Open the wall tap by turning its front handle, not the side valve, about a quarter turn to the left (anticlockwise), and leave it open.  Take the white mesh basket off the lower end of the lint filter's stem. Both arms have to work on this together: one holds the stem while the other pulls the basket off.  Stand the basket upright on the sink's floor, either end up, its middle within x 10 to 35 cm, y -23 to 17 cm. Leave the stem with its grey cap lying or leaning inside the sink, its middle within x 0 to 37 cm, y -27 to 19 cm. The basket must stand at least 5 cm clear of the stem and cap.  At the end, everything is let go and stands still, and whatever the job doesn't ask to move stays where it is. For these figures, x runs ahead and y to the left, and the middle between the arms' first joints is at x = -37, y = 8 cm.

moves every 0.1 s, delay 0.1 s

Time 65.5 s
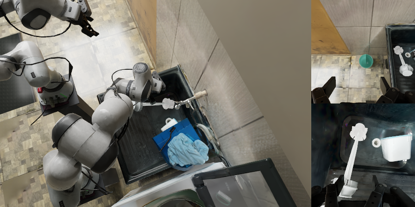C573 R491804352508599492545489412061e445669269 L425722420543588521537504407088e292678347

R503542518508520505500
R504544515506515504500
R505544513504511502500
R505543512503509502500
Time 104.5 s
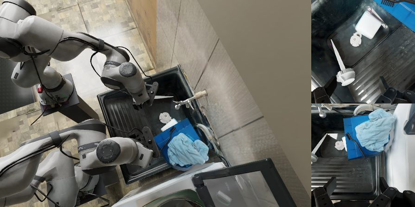C573 R489742271527596510536499407088e356663232 L483777340513599496466500406085e374653367

hold
hold
hold
hold
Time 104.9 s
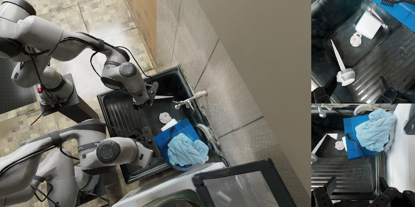C573 R489742271527596510536499407088e356663232 L483777340513599496466500406085e374653367

hold
hold
hold
hold
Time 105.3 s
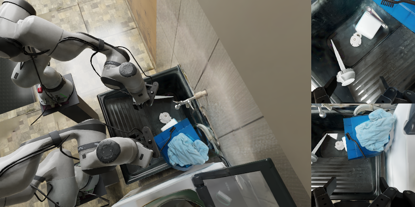C573 R489742271527596510536499407088e356663232 L483777340513599496466500406085e374653367

hold
hold
hold
hold
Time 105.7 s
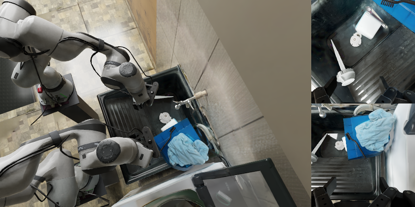C573 R489742271527596510536499407088e356663232 L483777340513599496466500406085e374653367

done
